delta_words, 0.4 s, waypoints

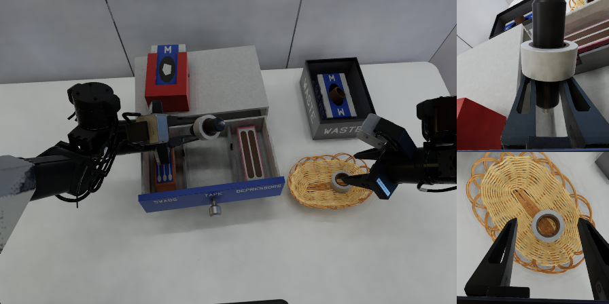R 237 574 274, -51 79 35, 58 0 82, 57. L -53 520 325, 94 23 27, 13 48 -87, 24. Camera 686, 0 88 47, 100 0 0

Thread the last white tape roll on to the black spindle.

R right 8 down 4 tipnear 1 cw 1 tipright 1 open 1 L right 0 tipaway 0 close 12
